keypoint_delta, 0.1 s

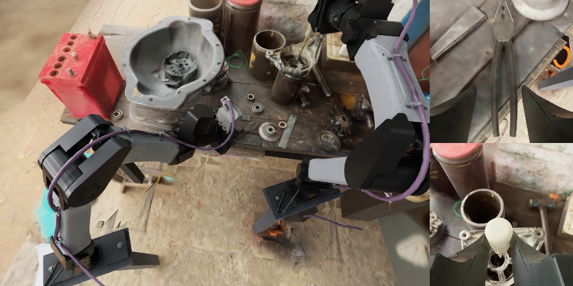R 271 395 592, -18 29 94, 98 1 19, 22. L 51 683 383, 73 48 48, 55 0 -83, 53. Camera 702, 0 89 46, 100 0 0

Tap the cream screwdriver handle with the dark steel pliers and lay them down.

R500500500523501504478501496 L500504496474502535521502463
